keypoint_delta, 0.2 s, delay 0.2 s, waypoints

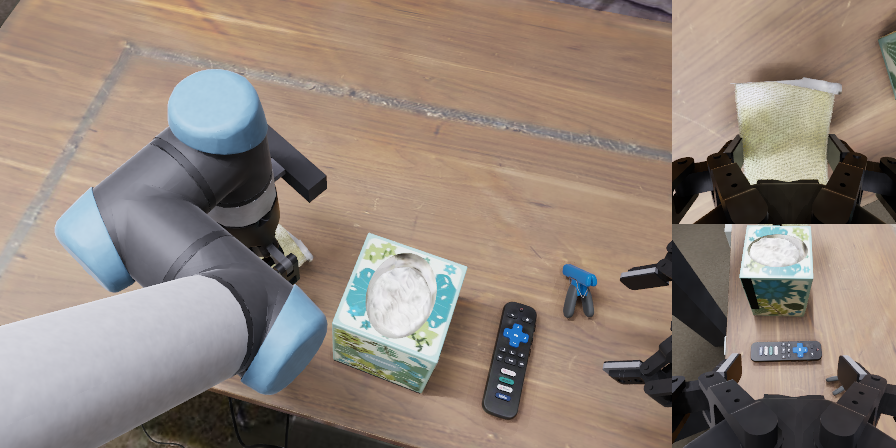R 260 567 202, -54 82 21, 36 0 93, 85. L -99 706 331, 0 100 0, 70 0 -72, 69. Camera 759, 0 88 48, 100 0 0

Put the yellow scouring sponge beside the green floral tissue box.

R499500500499500496504500504 L494532474507500507493500493
